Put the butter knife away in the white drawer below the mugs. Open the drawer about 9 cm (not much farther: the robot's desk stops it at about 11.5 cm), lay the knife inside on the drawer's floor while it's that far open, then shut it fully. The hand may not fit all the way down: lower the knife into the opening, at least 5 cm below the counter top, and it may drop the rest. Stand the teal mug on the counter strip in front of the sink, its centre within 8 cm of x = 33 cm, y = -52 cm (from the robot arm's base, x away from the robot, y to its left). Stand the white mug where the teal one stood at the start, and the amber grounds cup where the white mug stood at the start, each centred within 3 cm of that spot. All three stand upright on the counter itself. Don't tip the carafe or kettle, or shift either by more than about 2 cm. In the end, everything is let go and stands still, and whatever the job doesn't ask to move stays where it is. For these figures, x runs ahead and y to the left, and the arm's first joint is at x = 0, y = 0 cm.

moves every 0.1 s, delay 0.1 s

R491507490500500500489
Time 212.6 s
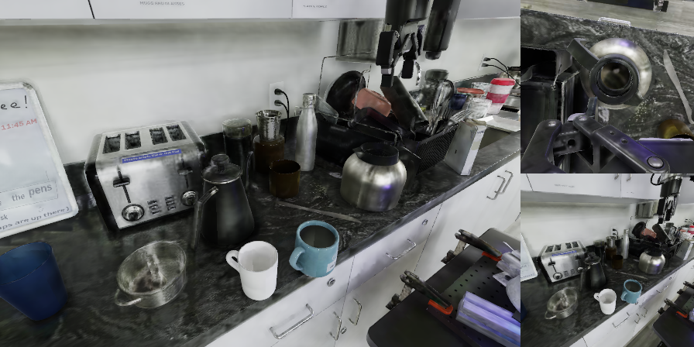C530 R573530396509600498424506435088e650458308

R482513480500501500489
R477516476500501500490
R471521471501503502488
R468524469501504503487
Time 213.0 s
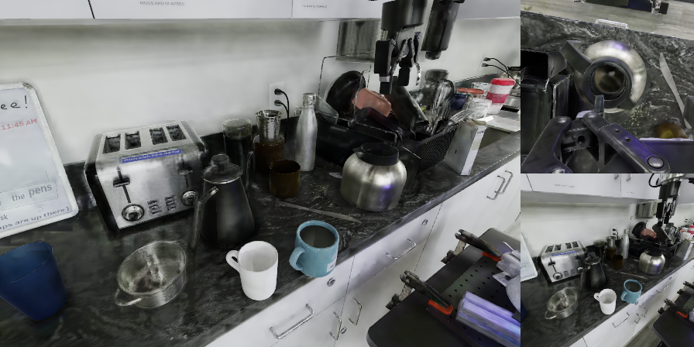C530 R570533392511599499424507435076e650458308

R468526468501504503489
R469528467501505503487
R469528467501505503487
R469529468500505503489
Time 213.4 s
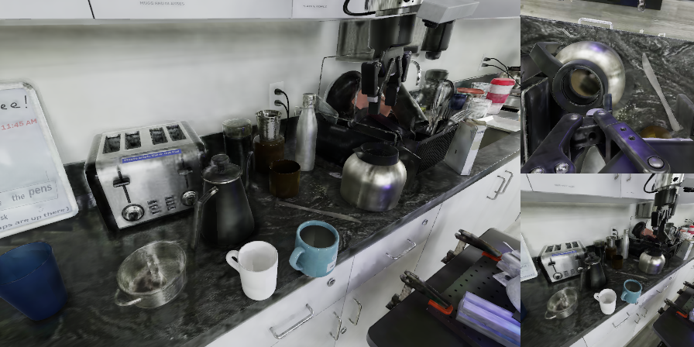C530 R561540383510600500423507437057e649458307

R469529469500505503488
R469530469500505503488
R469530470500506503489
R470531469500506503493
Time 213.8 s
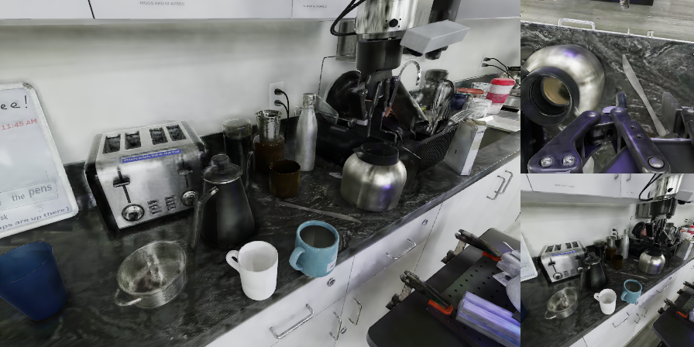C530 R553549374508600501421507439039e648458307

R470532469500506503493
R470532469500506503494
R471533469500505503500
R471533470500505502500
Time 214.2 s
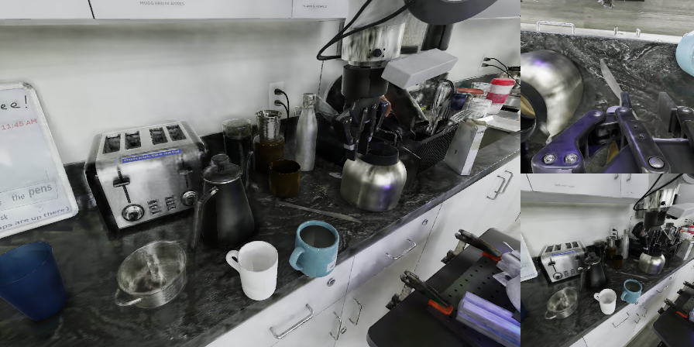C530 R545558366507600503419507442032e644458309

R471533470499505502500
R474534474499505502500
R478532478499505502500
R482529483499504502500
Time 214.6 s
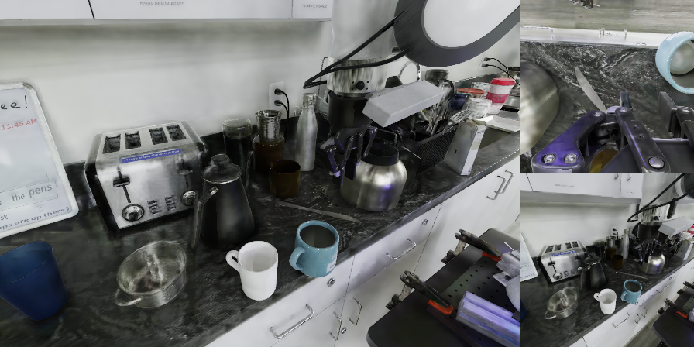C530 R538567358506600503417507445032e639457312

R486524487500503502500
R489519490500503502500
R491514492
R494512494
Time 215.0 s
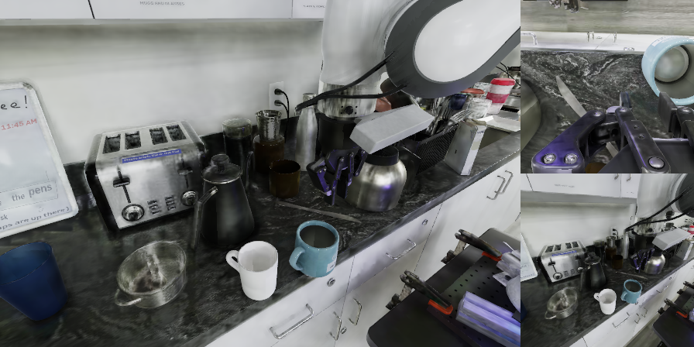C530 R534575354505600502416505446032e634457316

R495511496
R496511497
R497512498
R497512499
